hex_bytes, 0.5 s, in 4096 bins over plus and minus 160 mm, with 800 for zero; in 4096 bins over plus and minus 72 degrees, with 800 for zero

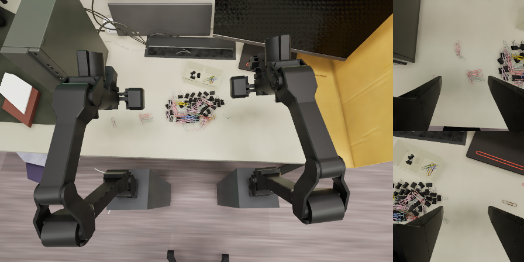R 192 593 352, -6 88 46, 99 1 11, 59. L -237 598 306, 0 89 45, 100 0 0, 60. Camera 772, 1 95 32, 100 -1 0

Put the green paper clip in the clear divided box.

done
